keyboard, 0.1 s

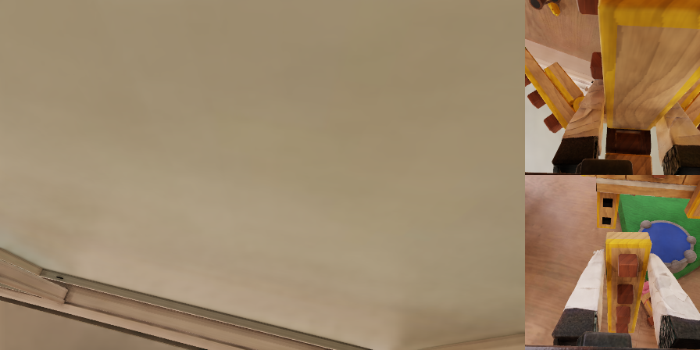R -97 761 400, 93 36 3, 2 2 -100, 31. L 36 744 347, -13 95 -29, 99 15 5, 31. Camera 952, 0 89 46, 100 0 0

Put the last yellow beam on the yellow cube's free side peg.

R> d15 r6 w4 i2 l3 x31 L> x31
